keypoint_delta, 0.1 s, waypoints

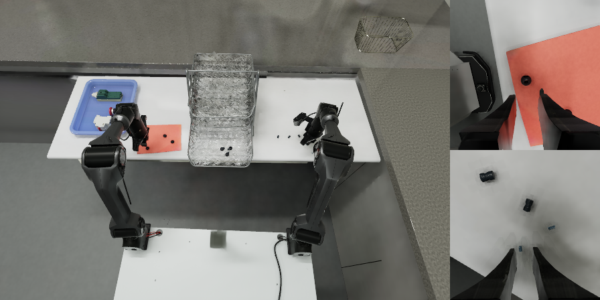R 376 950 566, -1 100 0, 74 0 67, 17. L -337 909 539, -1 100 3, 7 -3 100, 27. Camera 978, 0 88 48, 100 0 0

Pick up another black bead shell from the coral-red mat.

R501499499502501505496500499 L502531501501502498502499488
